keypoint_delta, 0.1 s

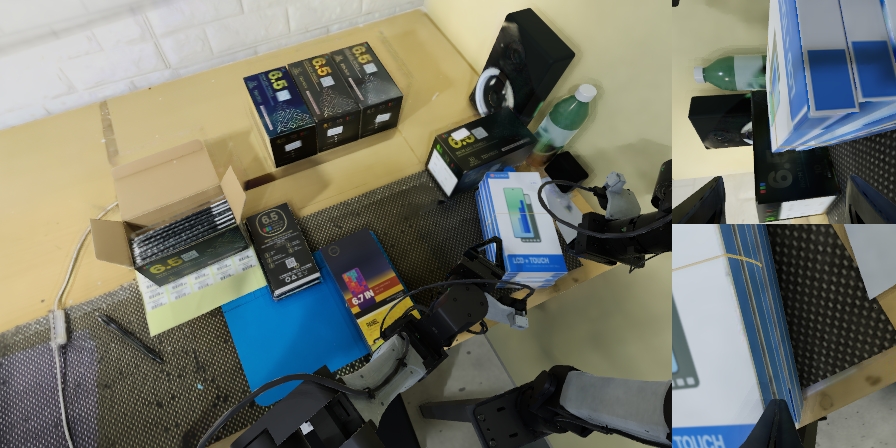R 418 606 255, -16 96 25, 95 21 -21, 0. L 271 615 250, 62 15 77, -9 99 -12, 59. Camera 701, 0 90 45, 100 0 0

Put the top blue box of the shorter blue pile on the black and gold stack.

R503508500503501496503501495 L503507500499496501499505499
